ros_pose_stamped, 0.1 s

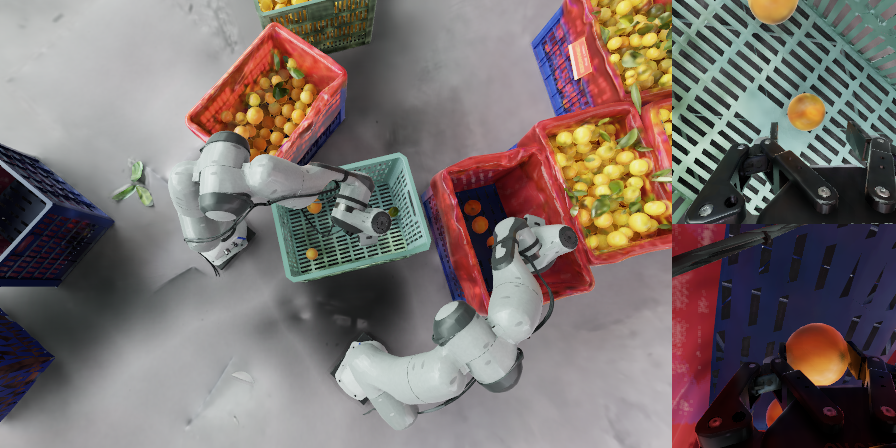R 654 -459 88, -3 13 -99, -95 31 6, 61. L 362 28 76, 4 31 -95, 99 10 8, 71. Camera 127 -99 1350, 13 12 -98, 66 -75 0
right_pose: {position: {x: 0.6544, y: -0.4592, z: 0.0883}, orientation: {x: -0.584, y: 0.809, z: 0.060, w: 0.028}}
right_gripper: {position: 0.0606}
left_pose: {position: {x: 0.3616, y: 0.0285, z: 0.0759}, orientation: {x: -0.656, y: -0.737, z: -0.132, w: 0.090}}
left_gripper: {position: 0.0709}

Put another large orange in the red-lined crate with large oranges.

right_pose: {position: {x: 0.6570, y: -0.4602, z: 0.0883}, orientation: {x: -0.584, y: 0.809, z: 0.058, w: 0.030}}
right_gripper: {position: 0.0214}
left_pose: {position: {x: 0.3633, y: 0.0291, z: 0.0735}, orientation: {x: -0.656, y: -0.737, z: -0.134, w: 0.090}}
left_gripper: {position: 0.0712}
